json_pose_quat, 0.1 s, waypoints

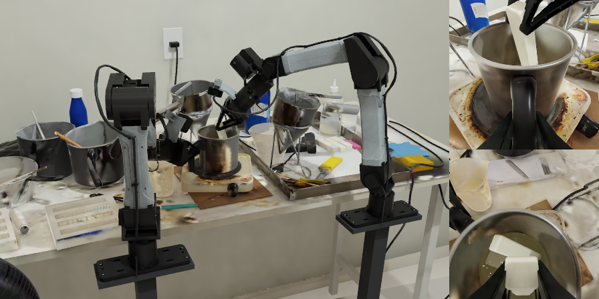R 347 5 178, 33 59 -74, 91 -41 7, 23. L 302 100 129, 40 -87 -29, -91 -42 2, 18. Camera -953 469 675, 87 -32 -38, -35 -94 0
{"right": {"position": [0.347, 0.005, 0.178], "rotation": [0.167, -0.776, -0.517, -0.321], "gripper": 0.023}, "left": {"position": [0.302, 0.100, 0.129], "rotation": [0.327, 0.679, -0.428, 0.499], "gripper": 0.018}}

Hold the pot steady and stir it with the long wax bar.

{"right": {"position": [0.362, 0.007, 0.196], "rotation": [0.151, -0.778, -0.483, -0.373], "gripper": 0.000}, "left": {"position": [0.301, 0.100, 0.130], "rotation": [0.329, 0.678, -0.429, 0.499], "gripper": 0.000}}
